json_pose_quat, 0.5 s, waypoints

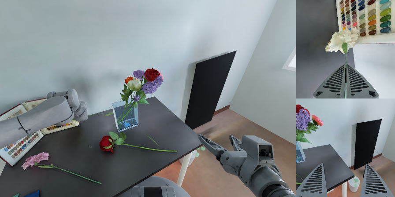R 215 -258 197, 93 0 -36, -1 -100 -2, 119. L 453 414 103, 60 23 -77, 73 25 64, 0. Base. Camera -117 23 602, 84 0 -54, 0 -100 0
{"right": {"position": [0.215, -0.258, 0.197], "rotation": [0.004, -0.823, 0.011, -0.568], "gripper": 0.119}, "left": {"position": [0.453, 0.414, 0.103], "rotation": [0.189, 0.546, 0.766, 0.282], "gripper": 0.000}, "base": [0.000, 0.000, 0.000]}

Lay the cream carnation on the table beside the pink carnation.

{"left": {"position": [0.428, 0.469, 0.166], "rotation": [0.265, 0.426, 0.809, 0.307]}, "base": [0.000, 0.000, -0.001]}
